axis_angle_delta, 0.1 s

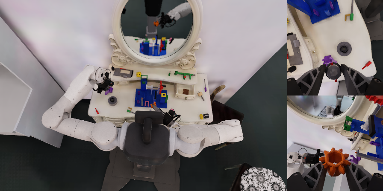R 275 -31 187, 70 70 15, 29 -8 -95, 30. L 387 290 230, 19 -10 -98, -94 29 -21, 31. Camera -199 12 1242, 47 2 -88, 6 -100 1

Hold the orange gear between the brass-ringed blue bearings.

right position: 0.4 -0.8 -1.1; rotation: 0.35 0.67 -0.66 3.0; gripper: 0.0
left position: 0.0 0.0 0.0; gripper: 0.0
